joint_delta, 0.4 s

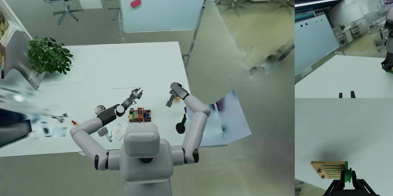R joints 85 31 -117 -51 -21 -22 43, 624 -292 57, 37 -10 -92, 53 84 12, 15. L joints -63 43 90 -94 -50 -2 17, 581 13 227, 78 -61 -16, -62 -69 -36, 19. Camera -170 4 1345, 51 -3 -86, -6 -100 0

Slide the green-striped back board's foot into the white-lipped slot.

R497498602607707437577485 L498497499502498502499499
